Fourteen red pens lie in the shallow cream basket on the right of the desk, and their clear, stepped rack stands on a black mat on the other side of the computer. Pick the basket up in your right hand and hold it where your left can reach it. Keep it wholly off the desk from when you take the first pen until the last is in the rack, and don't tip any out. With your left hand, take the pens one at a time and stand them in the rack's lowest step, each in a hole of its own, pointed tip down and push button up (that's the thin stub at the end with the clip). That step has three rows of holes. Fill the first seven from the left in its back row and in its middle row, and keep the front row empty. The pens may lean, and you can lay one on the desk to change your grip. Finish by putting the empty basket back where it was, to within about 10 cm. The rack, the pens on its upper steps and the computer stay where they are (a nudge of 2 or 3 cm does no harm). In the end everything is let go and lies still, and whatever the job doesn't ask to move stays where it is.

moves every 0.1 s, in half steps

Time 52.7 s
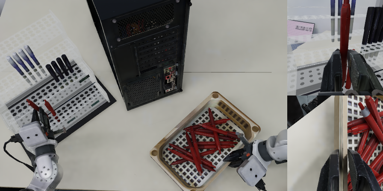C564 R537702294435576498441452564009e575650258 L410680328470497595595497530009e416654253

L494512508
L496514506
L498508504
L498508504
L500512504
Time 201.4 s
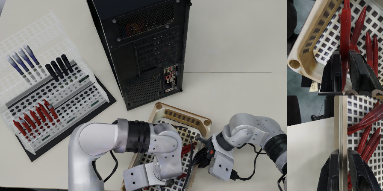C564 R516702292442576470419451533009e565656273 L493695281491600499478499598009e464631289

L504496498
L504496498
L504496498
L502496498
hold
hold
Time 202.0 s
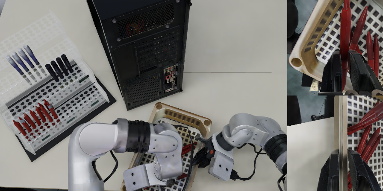C564 R516702292442576470419451533009e565656273 L493695280491600498478499597009e463631289

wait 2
L494496504494486494491
L490490509487474491491
L483484513479456483491
L479480513473448480491
L477478515471442476491
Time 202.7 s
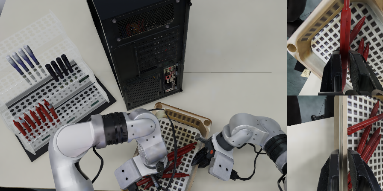C564 R516702292442576470419451533009e565656273 L490691284505599486451514586009e452632287

L479476513468442474491
L477476513468440472491
L477476515468440470491
L477478515470440468491
L477478515470442468491
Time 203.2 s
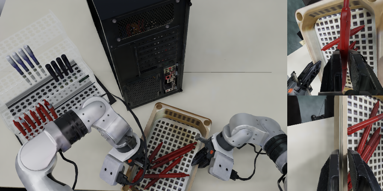C564 R516702292442576470419451533009e565656273 L484686288537590475425545549009e436635281

L477480515472442466492
L477480517472442466491
L473482520472442464491
L475480521474442461492
L469482522474440461491
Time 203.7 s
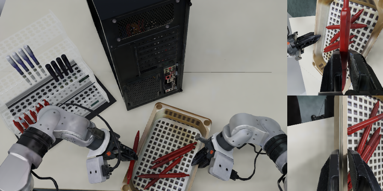C564 R516702292442576470419451533009e565656273 L478683292566573482427568506009e425639272

L471480524474442461492
L469482526474442461491
L467482526476442459491
L463484526475440457492
L462484528475440457492
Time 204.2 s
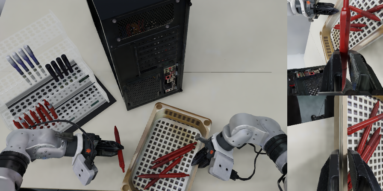C564 R516702292442576470419451533009e565656273 L469679298588547509460583460009e419641261

L458484529477440455491
L456484529479440455492
L453486527479442453491
L451486527481442453492
L447490525481442453492
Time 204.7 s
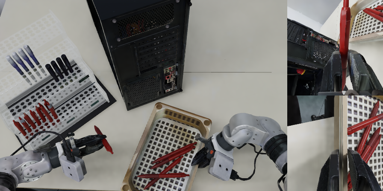C564 R516702292442576470419451533009e565656273 L458676305587521545511580441009e417642254

L445490523481440453492
L445494521481440451492
L441496521483440451492
L439500520483440453492
L435500518485438453492
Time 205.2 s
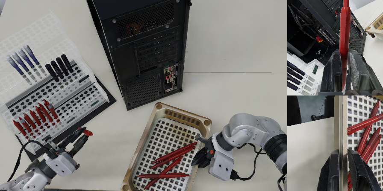C564 R516702292442576470419451533009e565656273 L446674310563500578562560450009e416642251

L431502516485438453492
L429506514485438453492
L427508512487438455492
L426510510489438453492
L424512508491438452492
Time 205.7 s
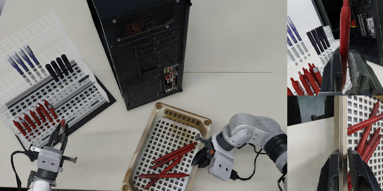C564 R516702292442576470419451533009e565656273 L431673314519491598594530485009e416643251

L420512509493438452492
L416514511495440454492
L411518513497440454492
L416526529498456466492
L420530543499470478492e501532512
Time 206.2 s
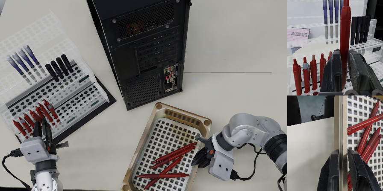C564 R516702292442576470419451533009e565656273 L414676319476493597597498524009e416647254

L448522529498486492492e498522502
L471504514500492496492
L498488508
hold
hold
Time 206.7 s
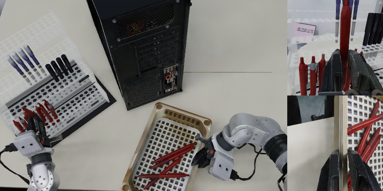C564 R516702292442576470419451533009e565656273 L409678323470494595595495529009e416650255

L502502496
L502502496
hold
hold
hold
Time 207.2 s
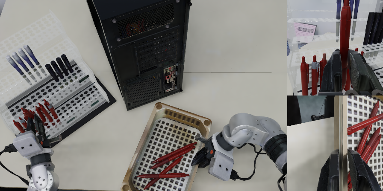C564 R516702292442576470419451533009e565656273 L409678322470495595595495529009e416649255

hold
hold
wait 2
L496504504500500502492
L495506510500500504492
L491508513
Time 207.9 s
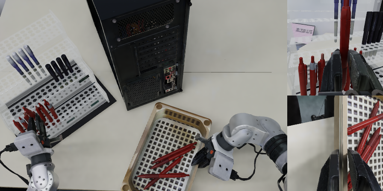C564 R516702292442576470419451533009e565656273 L409678323472494596596497528009e416650255

L491506511498498502492
L490506509
L490510509
L488512509
L490510507
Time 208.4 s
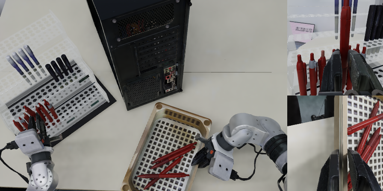C564 R516702292442576470419451533009e565656273 L408681324472495596596498527009e416652256

L492510504
L494510502
L494512502
L494512502
L496514502
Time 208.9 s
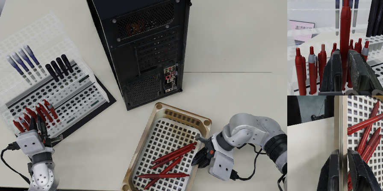C564 R516702292442576470419451533009e565656273 L408684325472495596596498528009e417655257

L496512502
L496512502
L494512502
L494512502
L494514502e500516494
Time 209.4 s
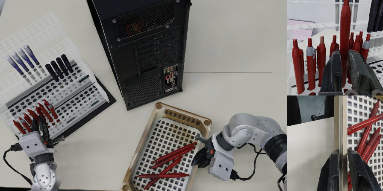C564 R516702292442576470419451533009e565656273 L407687325472495596596498528009e417658258

L496514504498498500492e500514494
L498512506
L500514508494500502492
L498514506494500502492
L498514506492500502492
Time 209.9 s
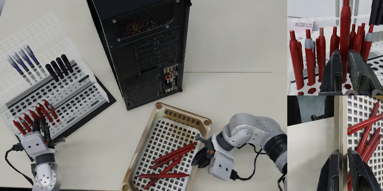C564 R516702292442576470419451533009e565656273 L407690326472498596596500528009e417659257

L500514506492498502492
L500516506492498500492
L500516504494498500492
L500516504494500500492
L500520504492500502492
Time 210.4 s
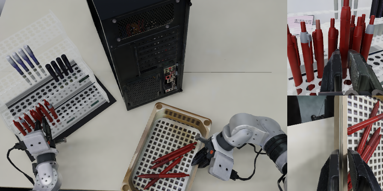C564 R516702292442576470419451533009e565656273 L408693326472502596596503527009e418660258

L498518504492498500492
L498518504
L498518502
L498514502
L496510500
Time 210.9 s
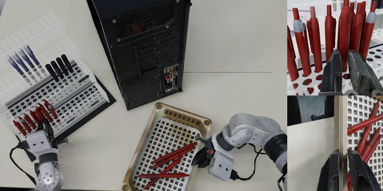C564 R516702292442576470419451533009e565656273 L408696327473505596596504527009e418661258

L496504500
L496502500
hold
hold
hold
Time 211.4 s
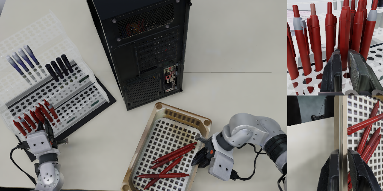C564 R516702292442576470419451533009e565656273 L408697327472505596596504528009e418662259

hold
hold
hold
L500498500500500500514
L500498500500500500509
L502498502500502500506
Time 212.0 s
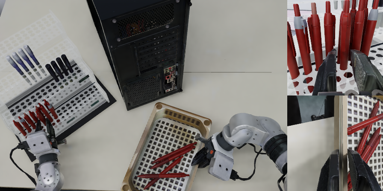C564 R516702292442576470419451533009e565656273 L408697327472505596596504528018e418662258

L500498502
hold
hold
L523494479494508502500
L546490457488516505500
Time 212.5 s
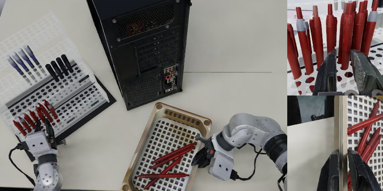C564 R516702292442576470419451533009e565656273 L408696325473506596596505527018e418659258

L588492467474536508500
L620498491464552506500
L633506506454560509500
L639518506449564511500
L634522498447562513500
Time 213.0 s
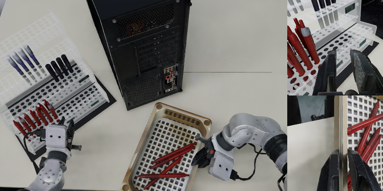C564 R516702292442576470419451533009e565656273 L431692325508530595598515487018e416645254

L632520494447562515500
L625514483447560517500
L623508475447560517500
L618504463449560519500
L616500455449560521500
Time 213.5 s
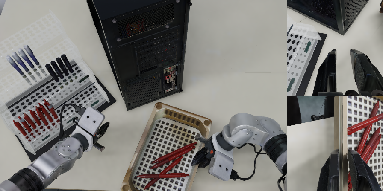C564 R516702292442576470419451533009e565656273 L458692322540564566579513440018e418640257

L609498444451558525500
L601492438451556527500
L588494431452554529500
L580494427452552531500e561496591
L574498424454548535500e578494592
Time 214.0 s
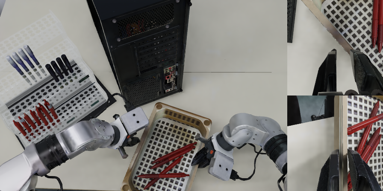C564 R516702292442576470419451533009e565656273 L480691308542589519542499409018e428638274

L572496424458548539500
L566504424462546540500
L564518422464542542500
L552526429470536538500
L543524439478530533500
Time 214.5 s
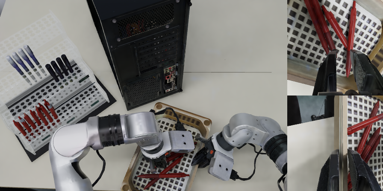C564 R516702292442576470419451533009e565656273 L495694291514598483511481402018e452636289

L520512471489514519500e560484504
L507502490496504508500e528482498
hold
L506500494
L506498498
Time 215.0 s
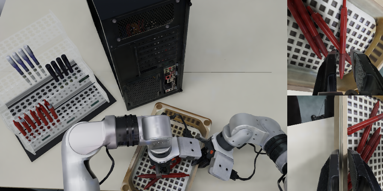C564 R516702292442576470419451533009e565656273 L496696288507598479509479403018e459634290

L506496500
L506496500
L504498500
hold
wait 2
L504512494504502500500
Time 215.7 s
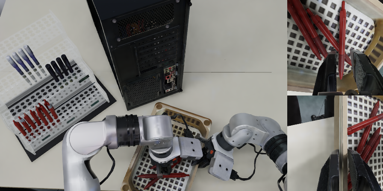C564 R516702292442576470419451533009e565656273 L497696288507598480508479403018e459635290

L505524490506504500500
L505538482
L503544482
L501540486
L499532490
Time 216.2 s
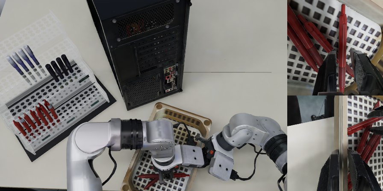C564 R516702292442576470419451533009e565656273 L498703286507598482507482402018e460639291

L498524492
L498518492
L498514494
L498510494
L496508496500500502482
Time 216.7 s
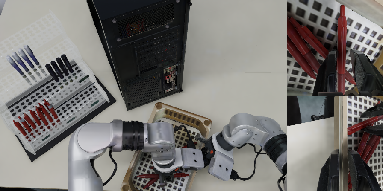C564 R516702292442576470419451533009e565656273 L499705285507598482506482402014e460641291

L496506496500500502482
L496504494498500500492
L496504494498502500492
L496504494498502500492
L496496498
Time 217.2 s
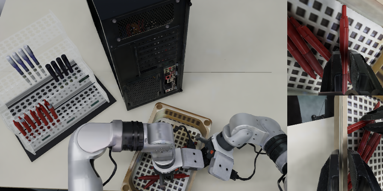C564 R516702292443576470419452533009e565656273 L499705285508598482506482402009e460641291

L496488500
L496470500
L500454502
L502442500
L500438498e501446484
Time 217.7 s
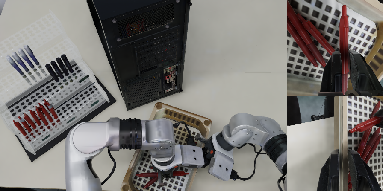C564 R516702292442576470419451533009e565656273 L498698286507598483505483402009e460636290

L500458500e501460488
L500482498
L500498494
hold
hold
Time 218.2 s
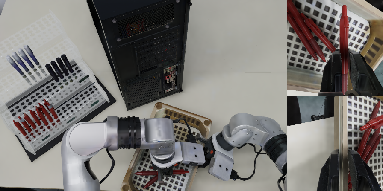C564 R516702292442576470419451533009e565656273 L498694286507598482506482402009e460631289

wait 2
L513480509501496486492
L525462517502494470492
L540438530507492449492
L550424539512492435492
L553422547516490429492
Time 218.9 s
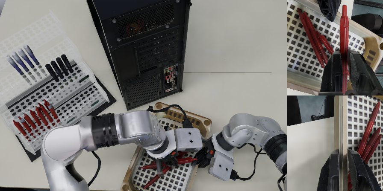C564 R516702292442576470419451533009e565656273 L503684291538592487509482402009e449631286

L555424553518488427492
L556432559516484427492
L552434563516480425492
L542444566514474427492e457570490
L532448570514468429492e461578490
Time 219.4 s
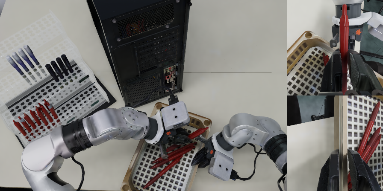C564 R516702292442576470419451533009e565656273 L512674303580560503518481403009e436642283

L516454573514462431492
L502452576516458433492
L476460572518454437492
L458466565521450441492
L427468556529446446492
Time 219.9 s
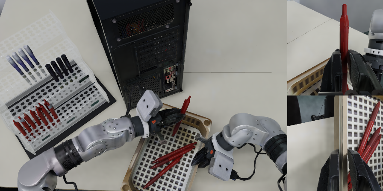C564 R516702292442576470419451533009e565656273 L507672319590520538543473414009e427658275

L413464545533444450492
L390466533538440462492
L379462521542438467492
L362472504541436480492e473528421
L353474495541434486492e477522421
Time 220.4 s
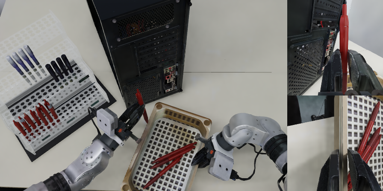C564 R516702292442576470419451533009e565656273 L479673326561490579575476439009e420666259

L345480485536432498492
L343476479534432504492
L340484471525432511492
L340492467519432513492
L342494463513434513492
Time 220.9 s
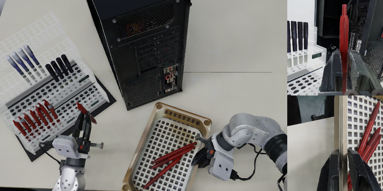C564 R516702292442576470419451533009e565656273 L442673321512478597598489485009e416664245

L341496459509434514492
L344500463505438512492e496486462
L346506467501440510492e500496468
L372508498500456506492
L395514524500472504492
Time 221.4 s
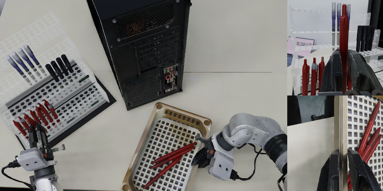C564 R516702292442576470419451533009e565656273 L410675316473475593596497527009e416663239

L441514521500488502492
L470516506494494502492
L494512496494498502492
L500508496
L500506496
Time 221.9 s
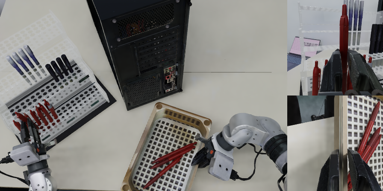C564 R516702292442576470419451533009e565656273 L405676319470476592595497531009e416665241

L500506496
L502504498
hold
hold
hold
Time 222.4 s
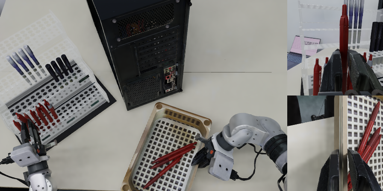C564 R516702292442576470419451533009e565656273 L405677318470477592595498531009e416665241

hold
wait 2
L498500504500502498492
L495502510500504498492
L491504515502504496492
L489506511
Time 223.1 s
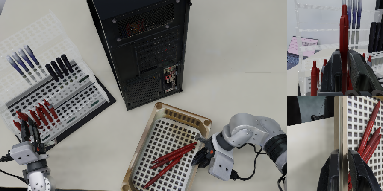C564 R516702292442576470419451533009e565656273 L405677320472476593596497528009e416666241

L491510511
L493512510
L495510510
L494514504
L496516502
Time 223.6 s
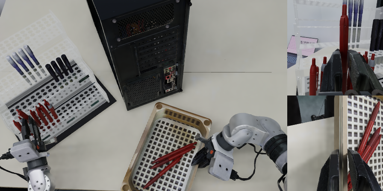C564 R516702292442576470419451533009e565656273 L404679321472476593596497528009e417669242

L496516502
L498514502
L500514502
L500514502
L502514502
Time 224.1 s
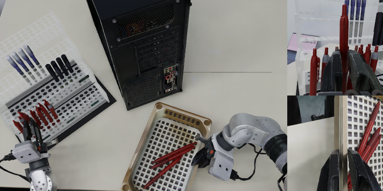C564 R516702292442576470419451533009e565656273 L404683322471477593596496529009e419672243

L502514502
L502512502
L502512504498502500492
L504514506
L504514506496502500492
